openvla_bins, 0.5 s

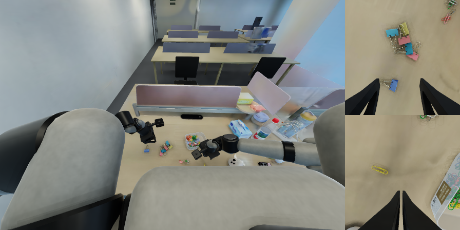R 201 248 633, -5 71 70, -43 -65 63, 3. L -112 133 604, 35 56 75, 34 67 -66, 51. Base. Camera 689, 0 -71 -71

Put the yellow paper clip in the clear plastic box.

128 136 122 131 78 75 33 128 128 128 128 128 128 144 128 128 128
